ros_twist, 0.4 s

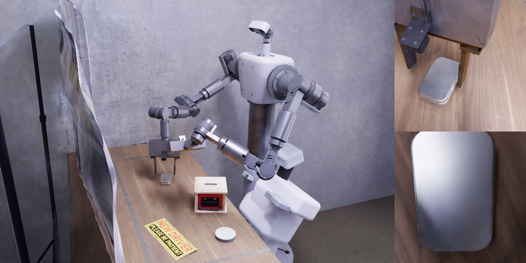R 552 -17 59, 7 16 -99, 92 -40 0, 93. L 509 98 226, -1 -86 -50, -100 2 0, 82. Camera 994 1674 924, -32 -88 -34, -94 35 0

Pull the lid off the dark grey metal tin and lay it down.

right_twist: {linear: {x: -0.013, y: -0.028, z: -0.068}, angular: {x: 0.01, y: 0.02, z: 0.01}}
right_gripper: {position: 0.085}
left_twist: {linear: {x: 0.000, y: 0.000, z: 0.000}, angular: {x: 0.00, y: 0.00, z: 0.00}}
left_gripper: {position: 0.081}
